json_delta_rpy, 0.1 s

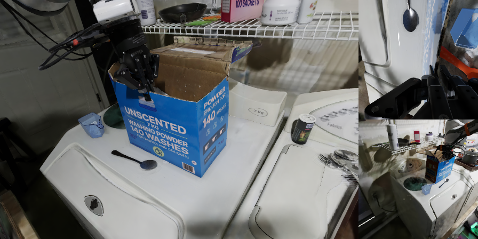R 468 -164 223, 3 -23 -97, 99 11 0, 6. Camera 194 -504 439, 61 55 -57, 63 -78 -9

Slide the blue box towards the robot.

{"arm": {"position": {"x": -1.8, "y": -0.1, "z": 3.3}, "grip": 0.00}}
